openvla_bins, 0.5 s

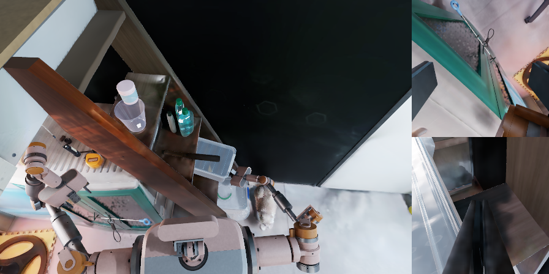R 152 259 1568, -66 0 75, 51 -73 45, 0. L -535 258 954, 1 55 84, -67 63 -40, 78. Camera 1490, -2 -55 -84

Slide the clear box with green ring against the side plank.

129 136 123 132 125 128 0 128 128 128 128 128 128 255
